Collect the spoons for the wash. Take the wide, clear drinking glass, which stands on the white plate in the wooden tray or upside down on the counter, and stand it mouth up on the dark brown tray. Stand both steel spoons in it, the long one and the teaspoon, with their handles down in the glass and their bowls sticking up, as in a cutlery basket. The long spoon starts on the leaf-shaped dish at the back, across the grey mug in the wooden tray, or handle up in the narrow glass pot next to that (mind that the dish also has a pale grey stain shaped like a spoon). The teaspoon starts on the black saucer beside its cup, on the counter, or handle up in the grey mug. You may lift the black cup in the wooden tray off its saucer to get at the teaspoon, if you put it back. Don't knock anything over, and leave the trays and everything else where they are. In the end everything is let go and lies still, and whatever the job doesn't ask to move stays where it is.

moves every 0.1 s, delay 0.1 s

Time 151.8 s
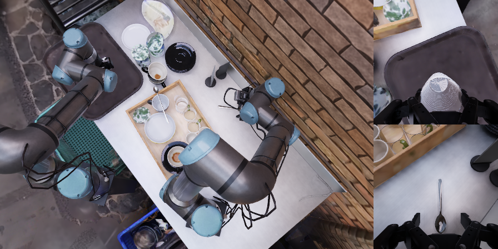C577 R564815339474596504514500599088 L404799378500600500403500474079

L500503500
L500505500
L500510500
L500514500
L500514500
L500513500
L500509500500500500514
L500506500500500500508
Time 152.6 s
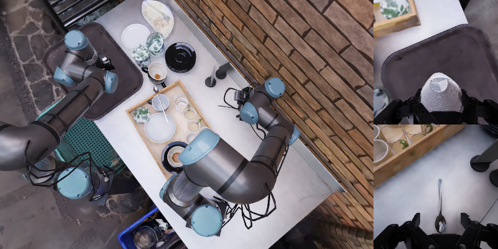C577 R564815339474596504514500599088 L404802378500600500403500474079

L500503500500500500508
L500502500500500500508
L500502499500500500508
hold
hold
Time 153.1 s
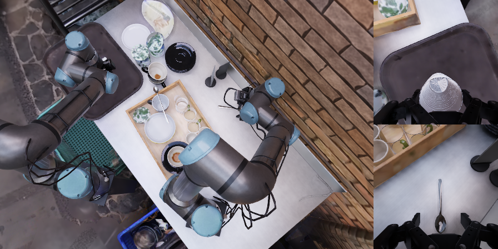C577 R564815340474596504514500599088 L404803378500600500403500474087

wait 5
L500492500
L500485500
L500468501
L499453502
L490440506
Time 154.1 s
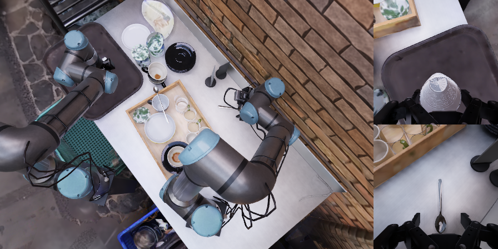C577 R564815339474596504514500599088 L404799378500600500403500474087

L480431509
L466428514
L456427518
L448428521
L458445517
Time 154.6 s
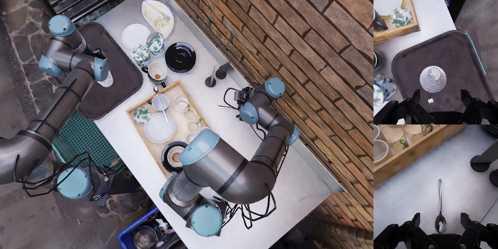C577 R564815339474596504514500599088 L396779381500600500403500474087

L456446518
L454445519
L450440521
L445436523
L443433524
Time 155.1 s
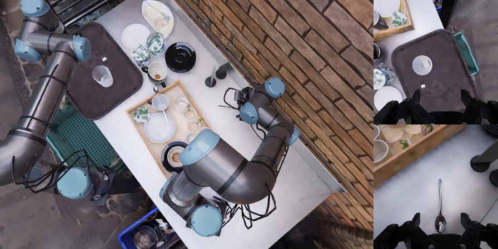C577 R564815340474596504514500599088 L384763387500600500403500474087

L455449518
L462456515
L468464513
L477474509
L484483506
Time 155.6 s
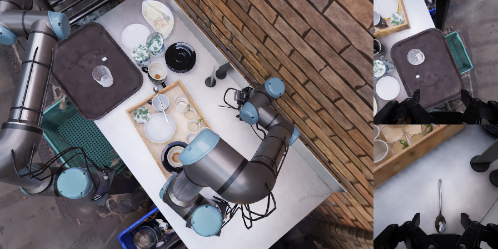C577 R564815340474596504514500599088 L371748393500600500403500474087

L490491504
L495496502
L497498501
hold
hold
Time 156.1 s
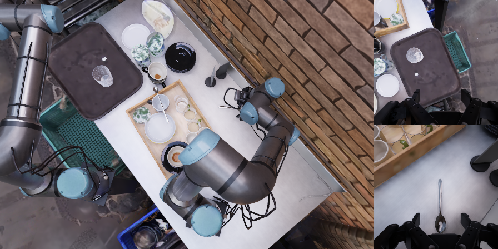C577 R564815340474596504514500599088 L368744394500600500403500474087

hold
hold
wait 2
R498503501500500500460
R497506501500501500460
R496508501500501500460
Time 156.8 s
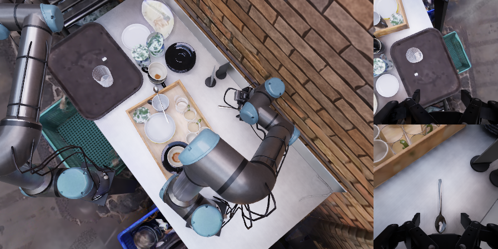C577 R564815340474596504514500599088 L368744394500600500403500474087

R496508501
R496509501500501500460
R496509501500501500466
R496509501500501500477
R496508501500501500477
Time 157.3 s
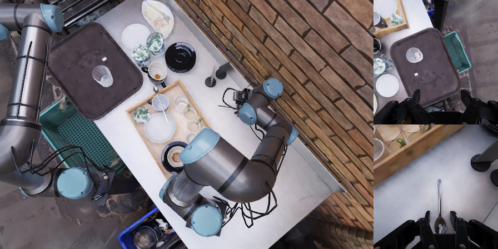C577 R563817340474597504515500599042 L368744394500600500403500474087

R497508501500501500488
R497506501
R498505500
R498504500
R498504500
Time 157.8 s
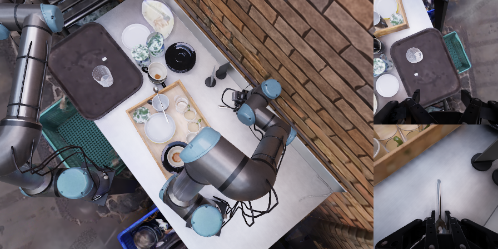C577 R562819340475597504516500599024 L368744394500600500403500474087

R499504500
R499503500
R499503500
R499503500
R499504499
R500500500
hold
R500499500
hold
R500498499
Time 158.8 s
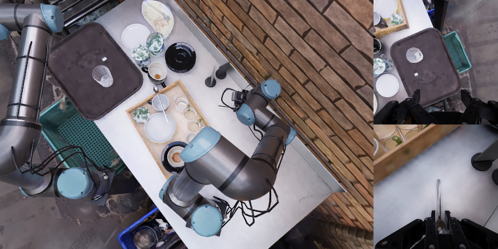C577 R562819341475597505516499599024 L368744394500600500403500474087

R500497498
R500497498
R500497499
hold
hold
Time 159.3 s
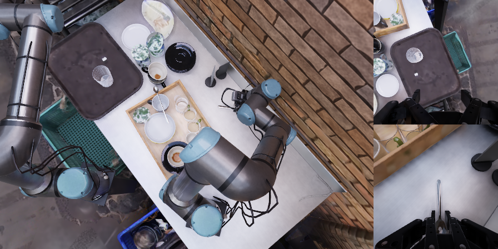C577 R562819340475597504516500599024 L368744394500600500403500474087

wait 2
R500500499499499500500
R501501499
R501501500499499500476
R501501500499499501476
R500501500499500501476
hold
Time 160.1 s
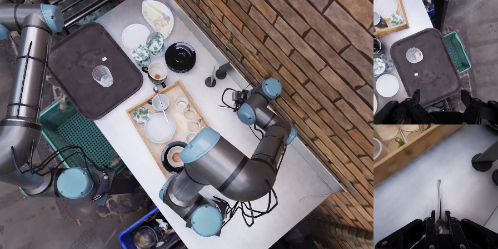C577 R562818340474597503515501599011 L368744394500600500403500474087

R499502500500500500489
R499501500500500500493
R499501500500500500493
R500501500500500500493
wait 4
R499495500
R499488500
R499472500
R500458500
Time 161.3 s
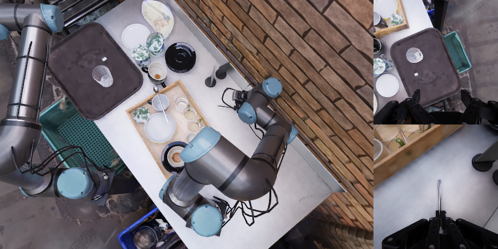C577 R562818340474596503515501599007 L368744394500600500403500474087

R500443501
R500433501
R500427501
R500423500
R500431500
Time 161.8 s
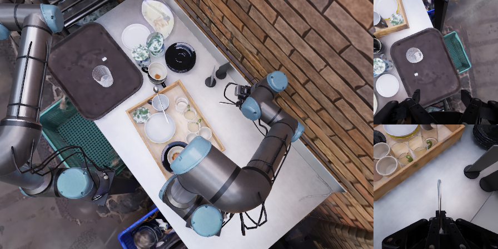C577 R563802340474596503515501599007 L368744394500600500403500474087

R499439500
R499457500
R499472500
R499484500
R500491500
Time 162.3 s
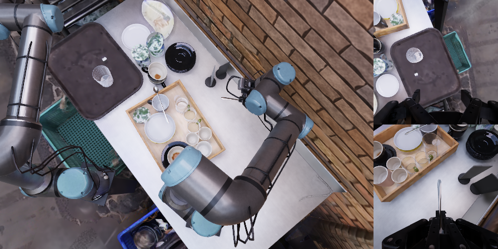C577 R563786340474596503515501599007 L368744394500600500403500474087

R500496500
hold
hold
R500503500
R500503500
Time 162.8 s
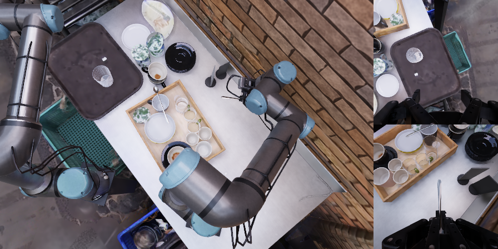C577 R562783340474597503515501599007 L368744394500600500403500474087

R500503500
R500503500
hold
hold
hold
hold
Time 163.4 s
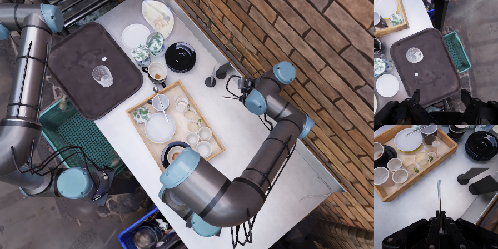C577 R562784340474597503515501599007 L368744394500600500403500474087

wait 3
R499499502501499500493
R495499508502496500493
R488498516505490500493
R479498528508483500493
R469497539512476499493
R458497550516469499493
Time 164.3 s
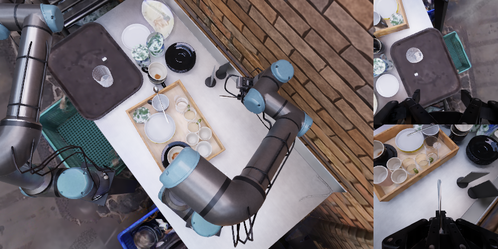C577 R559784344474596505506497600007 L368744394500600500403500474087

R446497559519462499493
R434496566522456498493
R421494571525451498493
R407493574528446498493
R394491574530442498493
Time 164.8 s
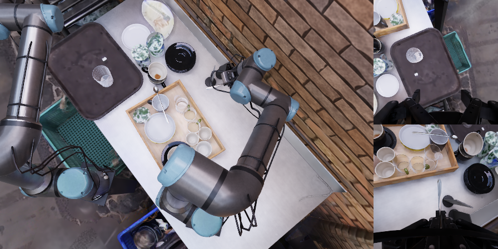C577 R544783361472595512468479592007 L368744394500600500403500474087

R415493556524454498493
R405492554525452498493
R394491551527449498493
R375489551531443498493
R398490539526454498493
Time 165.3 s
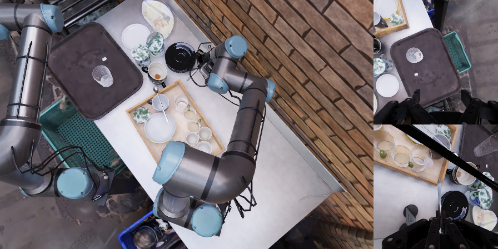C577 R511781382464591522424458549007 L368744394500600500403500474087

R386489535528451498493
R377487528530448499493
R401490521524459499493
R387488516528455499493
R377487510530452500493
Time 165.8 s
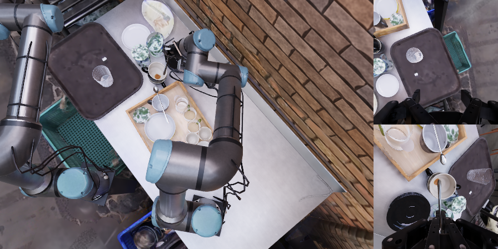C577 R478778392453584526412453493007 L368744394500600500403500474087

R362485503534447500493
R389488500527458500493
R385487493529457501493
R384487486529458501493
R379487480531456502493
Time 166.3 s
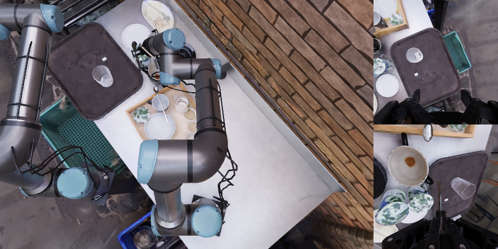C577 R445775393442577526425462445007 L368744394500600500403500474087

R378486473532456502493
R384487469531458503493
R396488468528463503493
R411489469524468503493
R429491473519475503493
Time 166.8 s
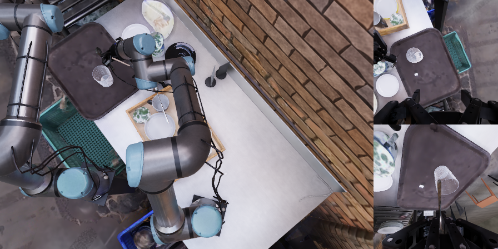C577 R408771385430568520461487409007 L368744394500600500403500474087

R449493480514482503493
R468496487509488502493
R482497493506493501493
R490498496503496501493
R495498498
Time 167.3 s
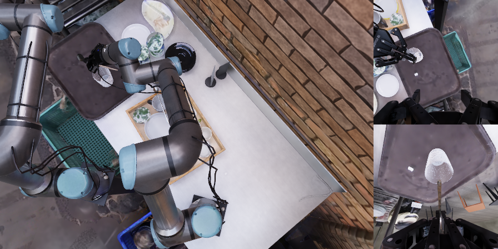C577 R396770381426565516476497403007 L368744394500600500403500474087

R497499499
R499499500
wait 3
R501503501500501499493
R502506501499501498493
R504511501498501496493
